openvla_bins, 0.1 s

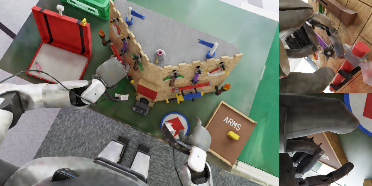R 203 149 903, -14 15 98, 71 -67 21, 70, tips 96 77 120, 82 189 114, 44 105 59, 26 112 67, 5 111 69. L -75 -108 874, -2 -62 79, -90 36 26, 21, tips 46 -106 136, 37 -151 130, 12 -108 69, -7 -113 76, -29 -111 74. Camera 974, 0 -24 -97

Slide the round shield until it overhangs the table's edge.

117 129 131 125 127 133 204 128 128 128 128 128 128 128 128 128 128 128 128 128 128 128 127 127 128 128 127 127 68 128 128 128 128 128 128 128 128 128 128 128 128 128 128 128
